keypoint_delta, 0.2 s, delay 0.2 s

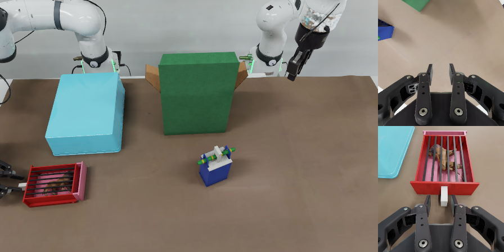R -533 850 381, 74 67 11, 14 1 -99, 41. L 322 571 612, 0 100 0, 62 0 78, 34. Camera 889, 2 81 59, 100 -2 0

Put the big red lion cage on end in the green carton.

R509513499502501490498500499 L500500500503500504497500496
